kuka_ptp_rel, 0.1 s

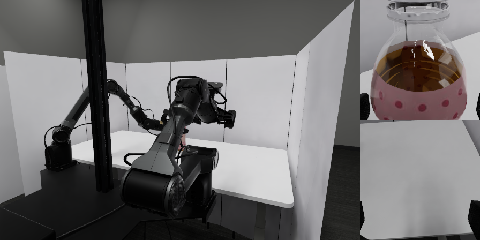R joints 2 0 -29 -4 65 6, 101 -319 257, 86 -2 -51, -5 -100 -4, 99. L joints -34 127 -71 -1 -38 2, 487 -22 125, 80 -54 -26, -56 -83 0, 99. Camera -559 -497 389, 89 41 -18, 42 -91 0

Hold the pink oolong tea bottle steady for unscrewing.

L: PTP_REL {A1 0.03, A2 -0.03, A3 0.06, A4 0.09, A5 -0.02, A6 -0.06}
